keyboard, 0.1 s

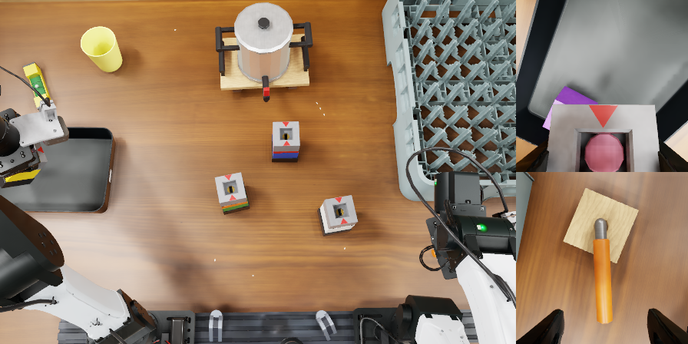R 353 796 110, 41 91 7, 20 -1 -98, 55. L -443 769 280, -10 99 7, 47 11 -88, 52. Camera 898, -1 95 30, 100 1 0

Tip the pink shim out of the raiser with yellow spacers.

L> x10
